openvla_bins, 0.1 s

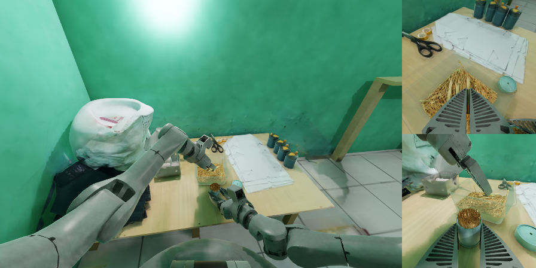R 69 277 768, -42 -6 91, 89 -25 40, 48. L 67 176 850, 49 47 74, 66 35 -66, 2. Base. Camera 678, 0 -84 -54

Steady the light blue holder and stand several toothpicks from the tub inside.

128 128 128 128 128 128 97 128 128 126 132 132 135 5 128 128 128
